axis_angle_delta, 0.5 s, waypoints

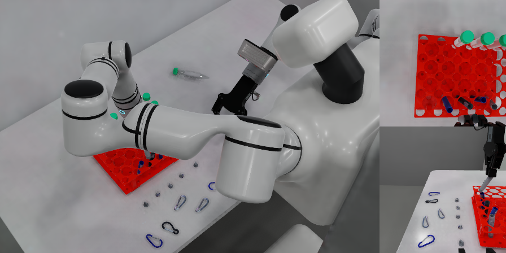R 291 -39 101, 0 82 -57, 100 0 0, 34. L 364 158 143, 1 -17 -99, 0 -99 17, 13. Camera -217 565 1118, 43 -42 -80, -70 -72 0

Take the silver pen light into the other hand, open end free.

right position: 0.0 0.0 0.0; rotation: 0.10 0.98 0.19 0.1; gripper: 3.3
left position: -5.9 -12.2 -1.9; rotation: -1.00 0.01 -0.02 21.1; gripper: 0.0
